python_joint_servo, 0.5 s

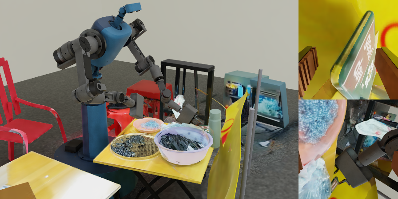R joints -28 58 -102 -159 -15 82, 239 2 143, 17 82 -54, -17 57 80, 68. L joints 16 95 -26 -135 -32 -35, 549 202 7, 87 -11 -48, 47 -6 88, 43. Camera 905 -1736 895, -32 88 -34, 94 35 0
right.servo_j([-0.497, 1.004, -1.776, -2.774, -0.258, 1.433])
right.gripper.move(0.068)
left.servo_j([0.287, 1.654, -0.454, -2.350, -0.562, -0.604])
left.gripper.move(0.043)

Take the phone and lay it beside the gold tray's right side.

left.servo_j([0.273, 1.675, -0.399, -2.294, -0.499, -0.650])
left.gripper.move(0.000)
